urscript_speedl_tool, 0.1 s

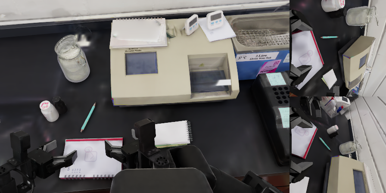R -99 725 321, -59 43 69, 81 30 51, 88. L -276 775 309, 54 50 68, 84 -26 -47, 89. Camera 859, -2 84 55, 100 3 0

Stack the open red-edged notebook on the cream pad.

speedl(in_tool([-0.111, -0.032, 0.014, 0.06, 0.08, -0.05]), a=5) # right
rq_move(44) # right
speedl(in_tool([-0.047, 0.005, -0.029, -0.06, 0.15, -0.04]), a=5) # left
rq_move(39) # left
